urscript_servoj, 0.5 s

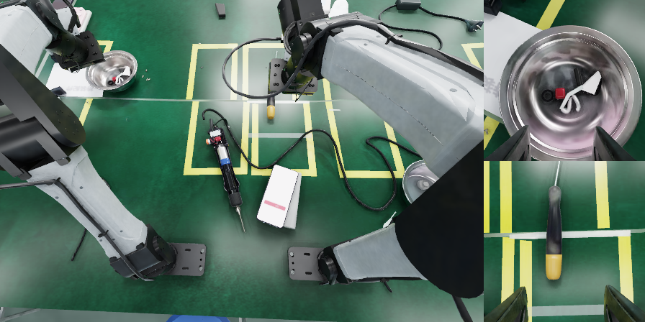R joints 18 100 80 -41 7 16, 418 -89 153, 49 2 -87, 0 -100 -3, 56. L joints 27 130 115 -40 1 2, 523 458 129, 53 24 -81, 42 -91 0, 44. Camera 53 4 559, 36 3 -93, 3 -100 -2
servoj([0.3100, 1.7392, 1.3978, -0.7227, 0.1288, 0.2851]) # right
rq_move(110) # right
servoj([0.4637, 2.2692, 2.0120, -0.6910, 0.0205, 0.0272]) # left
rq_move(140) # left

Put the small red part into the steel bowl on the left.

rq_move(109) # right
servoj([0.4458, 2.1437, 1.9125, -0.7307, 0.0085, 0.0059]) # left
rq_move(72) # left
